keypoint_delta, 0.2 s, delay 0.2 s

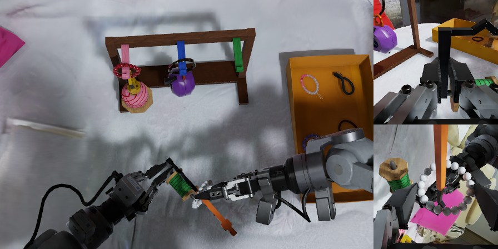R 36 1006 191, -91 41 -11, -35 -87 -36, 66. L -37 1050 258, 73 20 65, 66 1 -75, 12. Camera 1229, 0 95 32, 100 0 0

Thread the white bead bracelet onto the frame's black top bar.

R481508521486465486514536515 L500500500492500508508501491
